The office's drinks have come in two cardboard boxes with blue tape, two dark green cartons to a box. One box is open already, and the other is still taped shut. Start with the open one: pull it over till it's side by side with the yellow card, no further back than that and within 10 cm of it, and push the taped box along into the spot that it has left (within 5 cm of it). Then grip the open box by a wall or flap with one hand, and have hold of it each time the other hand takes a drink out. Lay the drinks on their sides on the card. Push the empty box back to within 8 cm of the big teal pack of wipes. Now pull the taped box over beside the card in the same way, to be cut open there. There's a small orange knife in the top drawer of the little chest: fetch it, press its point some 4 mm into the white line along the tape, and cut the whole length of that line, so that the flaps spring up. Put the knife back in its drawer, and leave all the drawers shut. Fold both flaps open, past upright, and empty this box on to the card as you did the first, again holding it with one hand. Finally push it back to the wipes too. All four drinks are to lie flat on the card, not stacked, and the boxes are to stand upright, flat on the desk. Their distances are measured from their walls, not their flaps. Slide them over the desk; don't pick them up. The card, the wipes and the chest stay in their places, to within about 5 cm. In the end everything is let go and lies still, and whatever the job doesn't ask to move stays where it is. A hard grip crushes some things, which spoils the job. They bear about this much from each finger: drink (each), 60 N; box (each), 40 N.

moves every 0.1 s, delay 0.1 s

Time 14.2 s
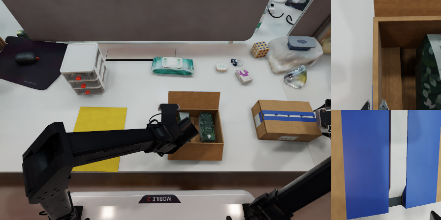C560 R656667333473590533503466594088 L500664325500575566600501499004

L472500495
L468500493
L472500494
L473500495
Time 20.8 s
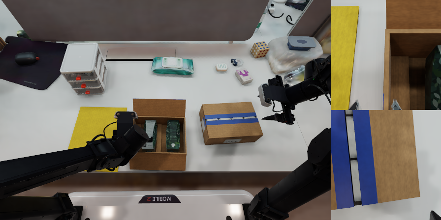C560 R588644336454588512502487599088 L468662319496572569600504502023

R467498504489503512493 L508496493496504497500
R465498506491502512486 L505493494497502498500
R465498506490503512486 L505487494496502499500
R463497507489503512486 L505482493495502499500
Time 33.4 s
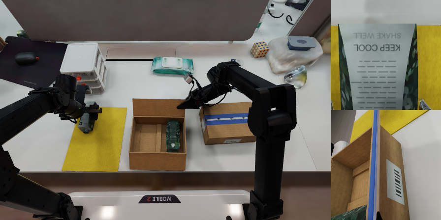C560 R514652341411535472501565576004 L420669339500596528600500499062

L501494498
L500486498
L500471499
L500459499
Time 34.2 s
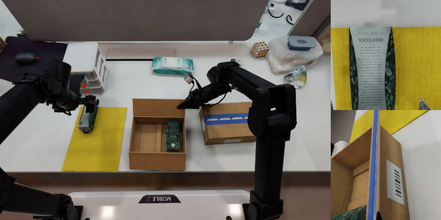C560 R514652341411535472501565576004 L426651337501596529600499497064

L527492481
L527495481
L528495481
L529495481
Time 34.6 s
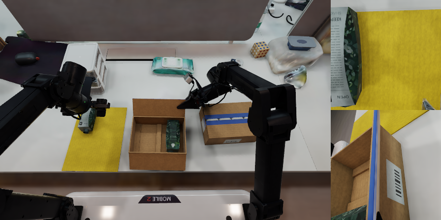C560 R514652341411535472501565576004 L438648331501596528600500496067

L528495481
L528495481
L528495481
L529496484
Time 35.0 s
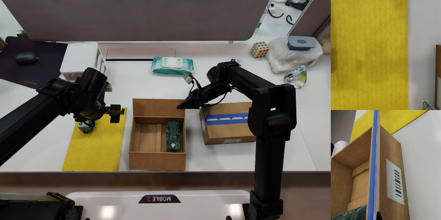C560 R514652341411535472501565576004 L450647324501596527600500496067

L531496486
L530497489501497500500
L530499491500497501500
L532500494
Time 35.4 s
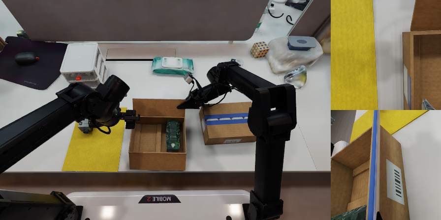C560 R514652341411535472501565576004 L463646320501596528600500497067

L531501495
L532501495
L533501495
L531501495
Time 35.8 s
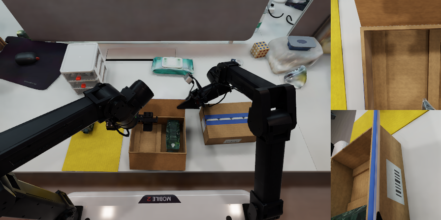C560 R514652341411535472501565576004 L477646318501596528600500497067

L532501495
L533501495
L531501495
L528501496
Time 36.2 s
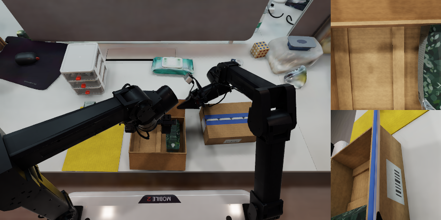C560 R514652341411535472501565576004 L492647316501596527600500497067

L523500497
L519500497
L514500498
L511500499
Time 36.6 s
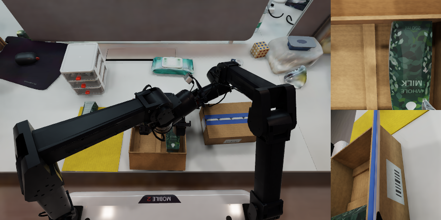C560 R514652341411535472501565576004 L501648315500596527600500498067

L506499499
L504499499
L504499499
L505500499
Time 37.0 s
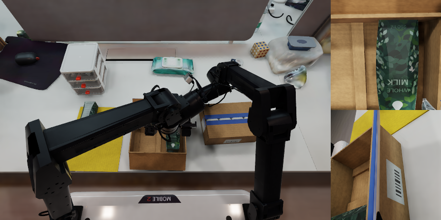C560 R514652341410535472501565576004 L504648315500596527600500498067

L505500499
L504499500
L503499500
hold
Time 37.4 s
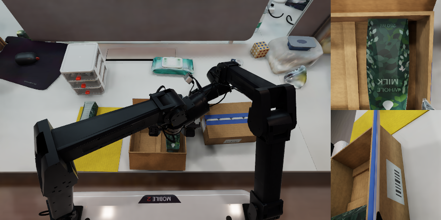C560 R514652341410535472501565576004 L507648315500596527600500498067

hold
L497499501
L498499501
hold
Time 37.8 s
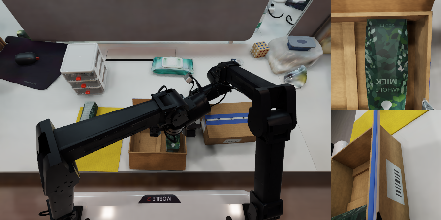C560 R514652341410535472501565576004 L507648315499596528600501498067

hold
hold
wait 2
L502506502501501499495
L504513503501501499495
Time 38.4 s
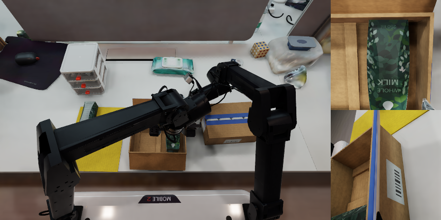C560 R514652341410535472501565576004 L507649315499596528600502499065

L506524505
L507531507502501499500
L505533505
L503528504
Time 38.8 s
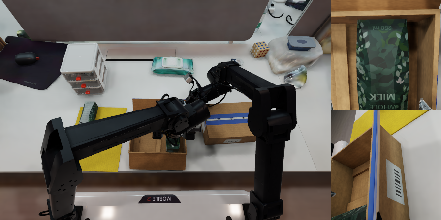C560 R514652341410535472501565576004 L508659315499596529600502498062

L501521503
L499517503
L497514503
L496513502
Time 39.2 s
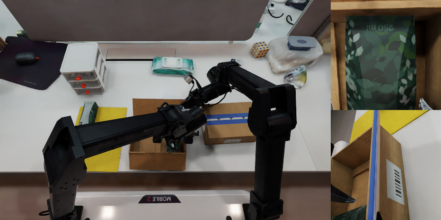C560 R514652341410535472501565576004 L508667316499595530600501498062

L497510502
L498509501
L499506500500501500460
L499505499499500500460
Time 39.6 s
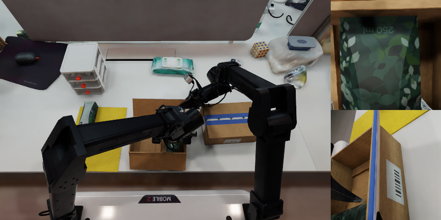C560 R514652341410535472501564576004 L507669317501595531600500498053

L497504499499500501460
L498504499499500501460
L498504499499500501460
L498504499499501501460
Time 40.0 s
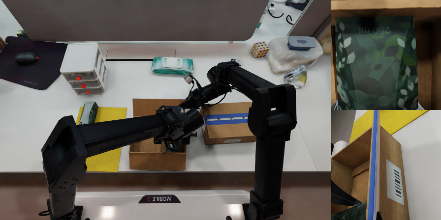C560 R514652341410535472501564576004 L507669317500595531600501498051

L498488499
L498472499
L498459499
R501502500 L502451502
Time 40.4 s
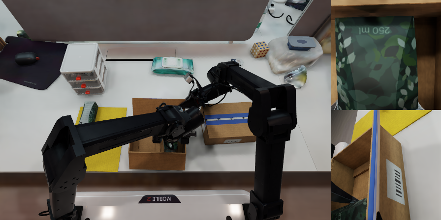C560 R513651341410534472501565576004 L506663316497596528600504497051

R501502500 L502449502502500497490
R501502500 L500450501
R501502500 L500466500
R501502500 L500481499
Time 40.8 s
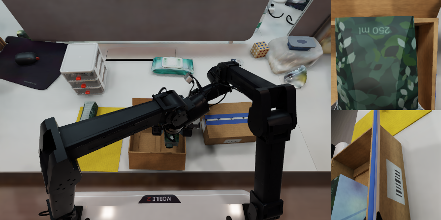C560 R513651341410534472501565576004 L506649317499596529600502497051

R501502500 L501491500
R501502500 L502491501
R501502500 L502491502502499498490
L502491502502499498490
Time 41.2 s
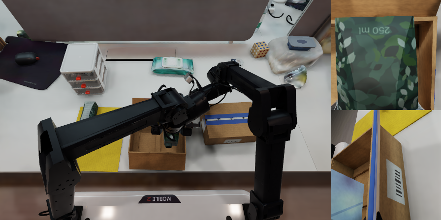C560 R514651341410534472501565576004 L506649316498596528600503497051

L502492501
L501494501
L500496502
L499498502
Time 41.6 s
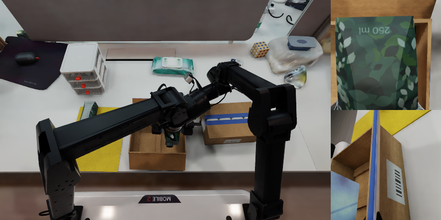C560 R514652341410534472501565576004 L507647316499596529600501497051

hold
hold
hold
hold
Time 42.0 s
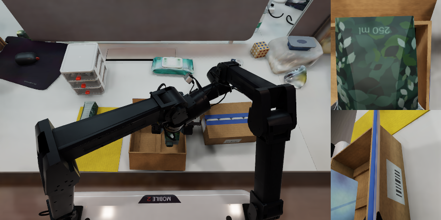C560 R514652341410534472501565576004 L507647316499596530600502497051

L492500501
L484500501
L473499502
L467500503
L470500503
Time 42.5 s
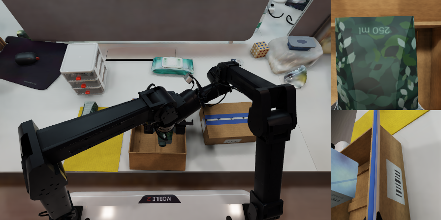C560 R514652341410534472501565576004 L496646317499595530600502499051

R500500500500500500526 L471501502
R500500500500500500526 L470502501
R500500500500500500518 L471502500
R505497502 L470501502
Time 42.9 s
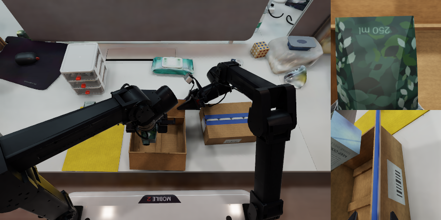C560 R514652341410535472501565576028 L483645318498595530600502499051

R510495503 L468502501
R512495502 L470502501
R515494501499501499500 L470502504499501500490
R519491500500503498500 L470503506
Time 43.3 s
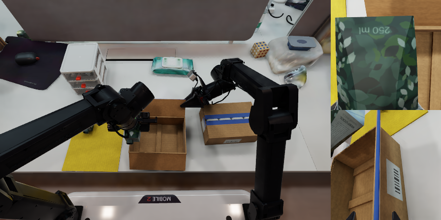C560 R518649342410535473502564577029 L470645318498595530600502500051

R518491500500503497500 L472503505
R513492496501506495500 L476504512
R506494491500509493500 L478505520499503498490
R503495493500510493500 L481505521500503498490
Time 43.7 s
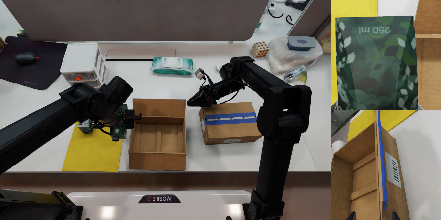C560 R523646341411540480511562577029 L458645323498595530600502501051

R502497494500511493500 L483507523500503499490
R502500492499512491500 L483509526499503499490
R501499493500512492500 L485509526499503499490
R501498494500513492500 L488515524500503498490
